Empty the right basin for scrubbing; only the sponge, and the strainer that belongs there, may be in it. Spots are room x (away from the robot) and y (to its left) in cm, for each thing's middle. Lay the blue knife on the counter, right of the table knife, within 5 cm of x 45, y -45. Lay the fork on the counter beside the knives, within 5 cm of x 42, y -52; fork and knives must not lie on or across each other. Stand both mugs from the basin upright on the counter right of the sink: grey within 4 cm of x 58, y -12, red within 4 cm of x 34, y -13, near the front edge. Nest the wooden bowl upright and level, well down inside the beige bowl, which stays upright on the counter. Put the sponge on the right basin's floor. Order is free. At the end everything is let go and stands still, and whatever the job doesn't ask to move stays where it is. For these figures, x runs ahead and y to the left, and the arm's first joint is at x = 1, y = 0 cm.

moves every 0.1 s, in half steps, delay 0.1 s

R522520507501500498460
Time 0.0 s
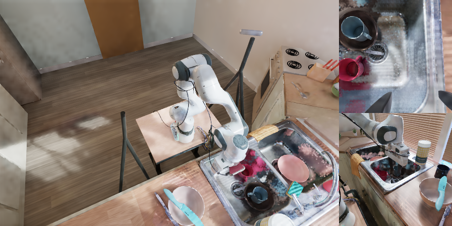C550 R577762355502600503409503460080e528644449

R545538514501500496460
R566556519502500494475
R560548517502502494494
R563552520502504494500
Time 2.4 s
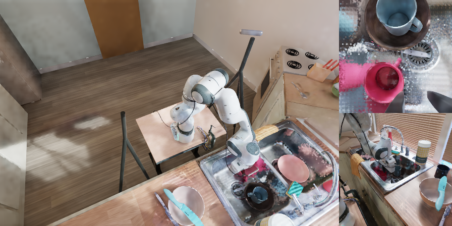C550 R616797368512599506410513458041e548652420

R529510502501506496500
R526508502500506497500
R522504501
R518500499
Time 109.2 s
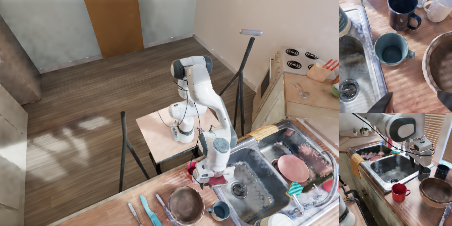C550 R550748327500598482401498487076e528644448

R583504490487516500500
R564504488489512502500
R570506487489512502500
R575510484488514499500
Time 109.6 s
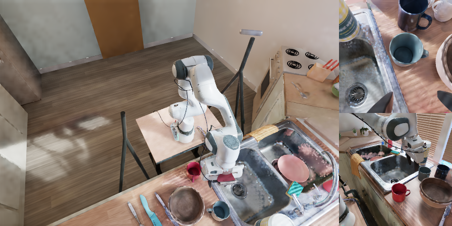C550 R561748328500598479400498492076e529644449

R589514482488516499500
R572512481490512500500
R577514480490512500500
R582510477490514497500
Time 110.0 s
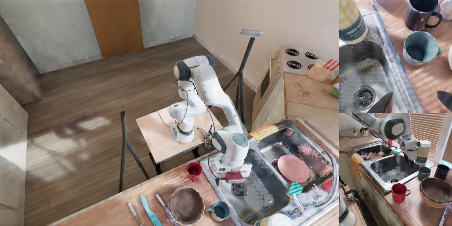C550 R571750330499597477400498497076e531644447

R595510476488516496500
R581506476490512497500
R586506475490512497500
R590508473491512496500
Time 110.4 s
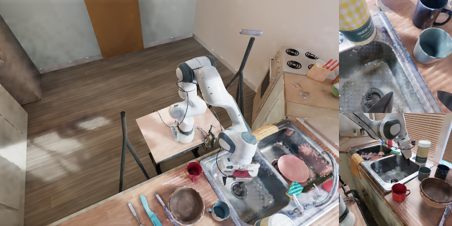C550 R582752331498597474400498503076e533644445

R603508472489514494500
R586508472491512496500
R592508474491512496500
R596510475492512494500
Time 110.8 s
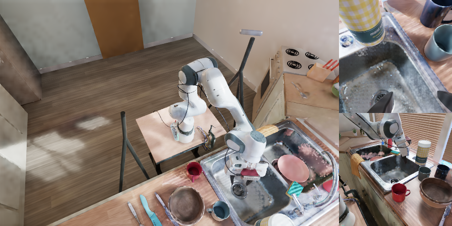C550 R593753332497596472400499508076e536645441

R608510476490514493500
R591508476492512494500
R595510476492512494500
R598510476492512494500
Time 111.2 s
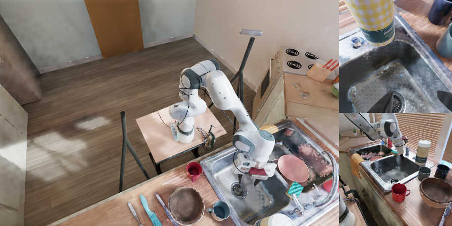C550 R604755332497595469401501512076e538646436

R608510479490514493500
R590508480494512495500
R593510482495512494500
R594510481494514495500
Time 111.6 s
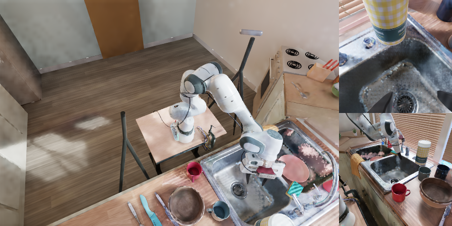C550 R616757332497594467401503516076e541647430

R606512482492516494500
R590510483494512495500
R595512484494512495500
R599512482494514495500
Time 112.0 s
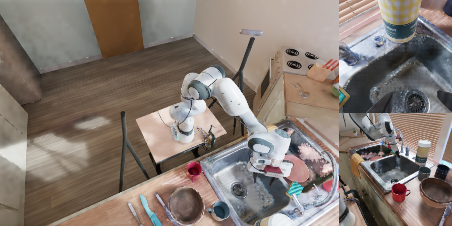C550 R627758333497593465402505521076e545649424

R609512482492516494500
R593510482492512494500
R598512483493512492500
R599514482492514494500
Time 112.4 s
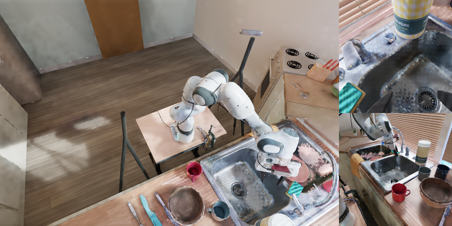C550 R638760334497593463403507525076e550653418

R609514482492516494500
R592512481492514494500
R596514482492514494500
R598516479490514493500
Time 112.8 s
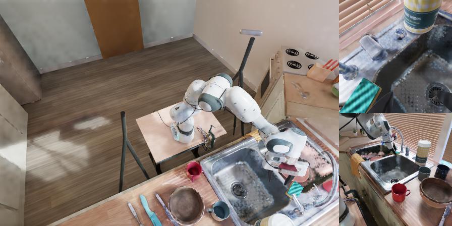C550 R650761335497592461405509529076e555657413

R603516480490516493500
R590514480492514494500
R584514481492512494500
R575512476492512494500
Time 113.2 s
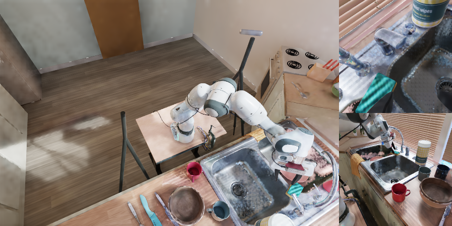C550 R661763336497591460406511533076e562662409

R568510476492512494500
R560510477491510496500
R554508478491510496500e548534496
R547508480491510496500e544530501
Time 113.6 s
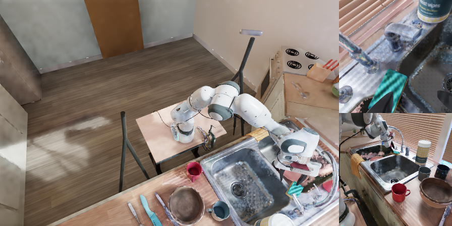C550 R668764335497591458408513536076e567666408

R543506482492510497500
R544506488496508495500
R541508488496508495500
R538510489498510493500
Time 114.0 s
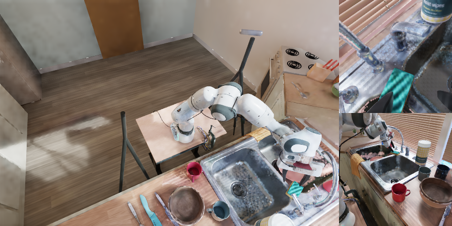C550 R672764335497590456408514536076e570667408

R531510488498510496500
R527508488498508496500e528520503
R524508488498508496500e525516504
R522506491498506496500
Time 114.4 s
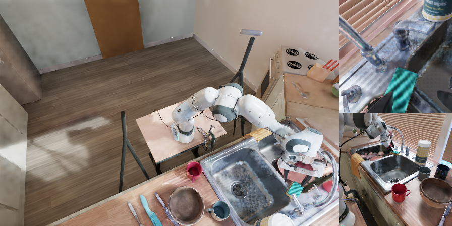C550 R673764334496590456408515537076e572669408

R522506494499506494500
R522506494499506494500
R518506493501506496500
R515508494
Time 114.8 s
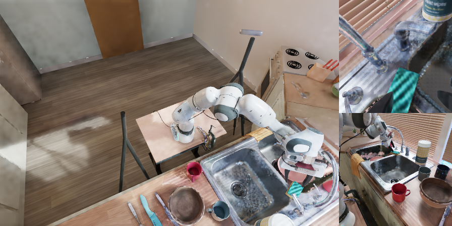C550 R675764334496589455409515538076e574669409

R510506497
R504504498
hold
R497496500
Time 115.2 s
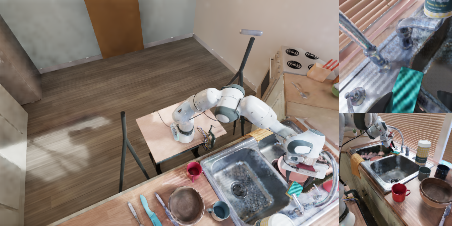C550 R677766333496589455410516540076e575671408

R496496502
R496496502
R495496504
R495496504
R495496504
R496496502
R496496502
R496498502
R495498504
R495498504
R495500504
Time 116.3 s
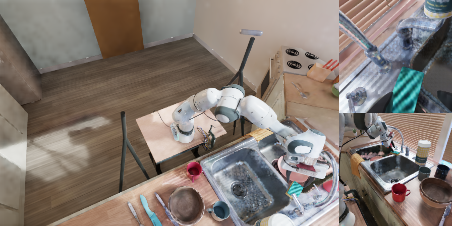C550 R677765333497589455410517540076e575671408

R496500502
R496502502
R496502502
R497506498
R499510494
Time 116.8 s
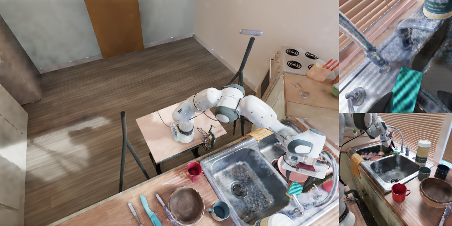C550 R676765333496589455410516540076e575671408

R501512488498502499500
R504516485
R506518482500504497500
R510518483
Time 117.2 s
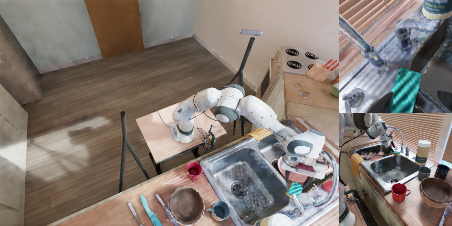C550 R675766333495589455410516540076e575671408

R512524484e522518504
R515526484e525520504
R519528482
R522528484
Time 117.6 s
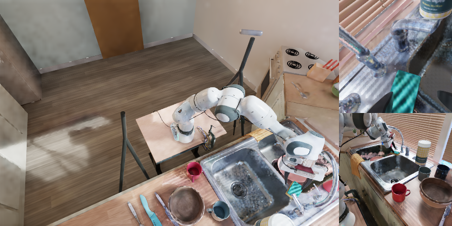C550 R674767331494589456411515543076e576671409

R523530482
R521530478
R522532477
R522530477e524526498
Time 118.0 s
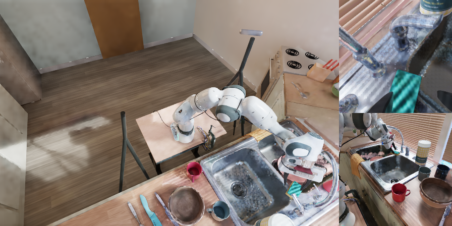C550 R674770331494589456411515543076e577672409

R524530478e526526499
R524528478
R524528481498494499500
R526528479498494499500
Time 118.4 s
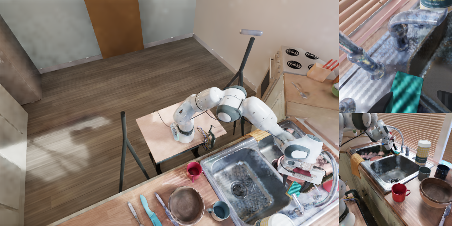C550 R673773329494589456412516544076e579673410

R525530476500494497500
R526530475500494497500
R526530475500494497500e528530496
R526530475500494497500e528530499
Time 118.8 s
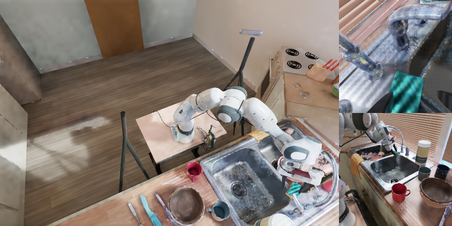C550 R673775329493590456412515544076e579674409

R527524478497492498500
R527520480497492498500
R526520485498492499500
R525520486500494497500
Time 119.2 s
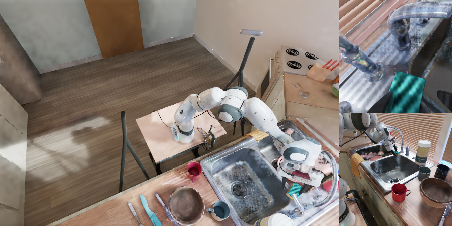C550 R673776327494589455412516544076e581675410

R525520486500494497500
R525520486500494497500
R522520487
R516518489
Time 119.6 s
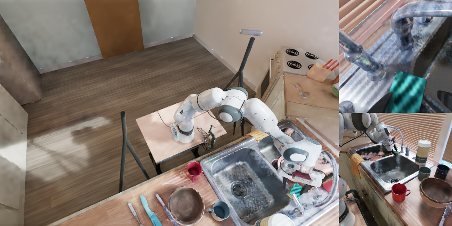C550 R675776327495589455411517543076e581676410

R509516494
R501516498
R499516502
R498516503
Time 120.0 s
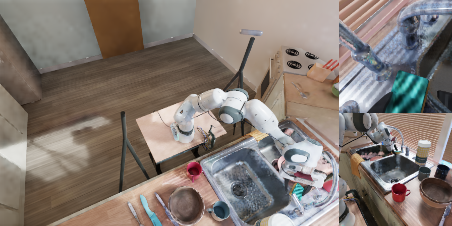C550 R677777325496589455411518542076e582677409

R498516503
R498516503
R498500506
R501486508
R501474516
R499462522
R496464519
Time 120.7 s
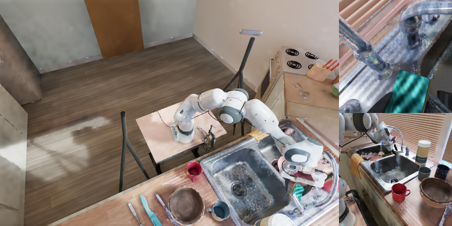C550 R678776326497589455411518541076e582677410

R491468516
R486474512
R484478508
R484480508
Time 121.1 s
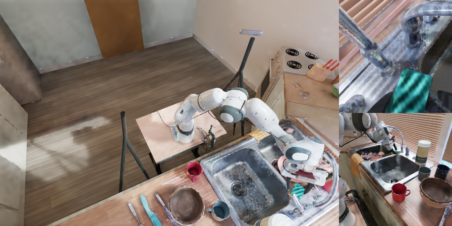C550 R679774327498589455411519541076e582677410

R484480508
R487482508
R490486510
R493494510
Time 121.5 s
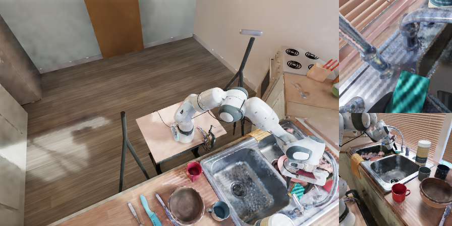C550 R678772327496589455411517542076e582676411

R494502508
R495506506
R496506502
hold
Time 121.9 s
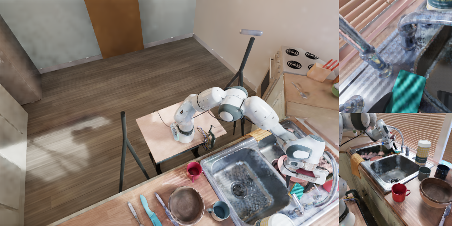C550 R677772328496589455411517542076e581675411

hold
hold
R502498497
hold
